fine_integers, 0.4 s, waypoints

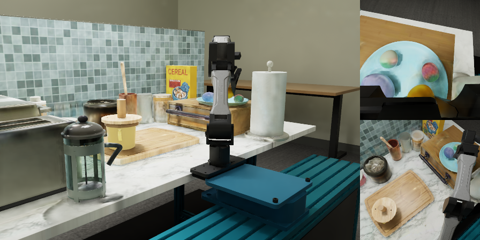R 308 -460 181, 11 -61 -79, -98 -22 3, 54. Camera -583 774 347, 68 -70 -19, -72 -70 0
30832,-46001,18063,20514,-16307,6847,5412

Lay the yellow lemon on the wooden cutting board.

30770,-45895,19179,20301,-16359,7133,4872
